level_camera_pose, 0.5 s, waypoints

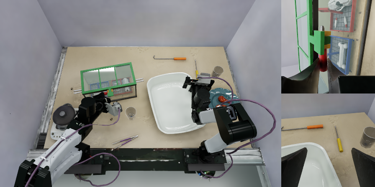R 302 831 541, 15 -1 99, 99 -1 -15, 88. L -194 836 439, 39 38 84, 15 87 -46, 14. Camera 976, 0 88 47, 100 0 0
R576708385515499599599499485088 L451709360539538584515587454014

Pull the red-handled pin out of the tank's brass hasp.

L442709356541539583515587452000
